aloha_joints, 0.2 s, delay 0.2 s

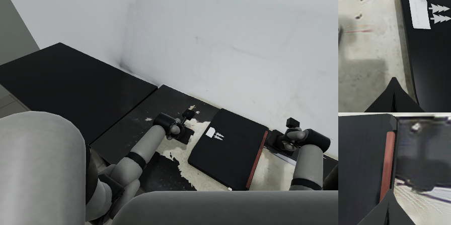R joints 11 6 33 -104 20 66 -6, 479 -394 63, 55 -3 -83, -46 -84 -28, 0. L joints -4 9 -29 -92 4 56 -22, 511 -27 59, 29 -50 -81, -64 -73 23, 0. Torso joints 720. Base. Camera 64 60 708, 68 0 -73, 0 -100 -1
[-0.073, 0.160, -0.505, -1.601, 0.074, 0.971, -0.380, 0.00, 0.186, 0.108, 0.584, -1.808, 0.356, 1.152, -0.101, 0.00, 0.720, 0.000, 0.000, 0.000]

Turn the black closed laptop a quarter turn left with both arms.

[-0.071, 0.142, -0.508, -1.576, 0.065, 0.940, -0.380, 0.00, 0.175, 0.108, 0.584, -1.761, 0.356, 1.131, -0.109, 0.00, 0.720, 0.000, 0.000, 0.000]
